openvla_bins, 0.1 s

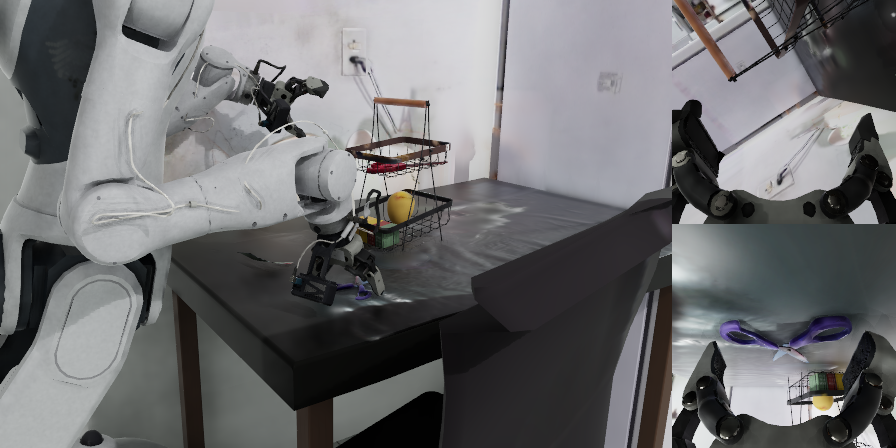R 28 110 1079, 23 78 59, -82 -17 55, 113. L -39 -242 1372, 92 33 21, -39 72 57, 120. Camera 394, 0 -97 -26

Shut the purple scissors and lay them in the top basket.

128 127 127 128 128 127 200 128 128 128 128 128 128 255
